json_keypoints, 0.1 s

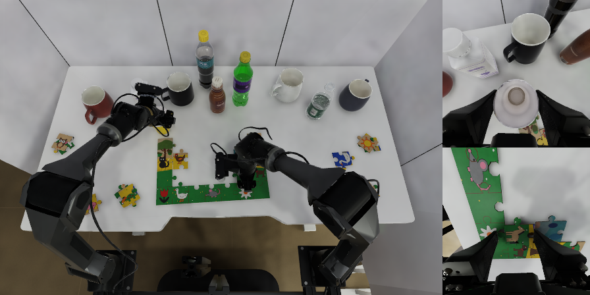R 262 -86 18, -1 0 -100, 100 4 -1, 69. L 446 184 77, 49 -12 -86, -23 -97 0, 71. Camera 0 -8 850, 39 -1 -92, -1 -100 0
{"right": {"points": [262.8, -86.0, 138.4, 217.1, -88.0, 19.0, 305.9, -84.9, 18.0]}, "left": {"points": [387.0, 197.7, 181.0, 435.4, 139.6, 77.3, 456.4, 228.2, 77.4]}}

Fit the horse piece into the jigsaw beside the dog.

{"right": {"points": [263.7, -85.3, 137.1, 221.2, -86.8, 17.4, 304.5, -84.0, 16.8]}, "left": {"points": [386.0, 207.7, 191.5, 434.6, 151.1, 87.8, 454.8, 236.7, 87.8]}}
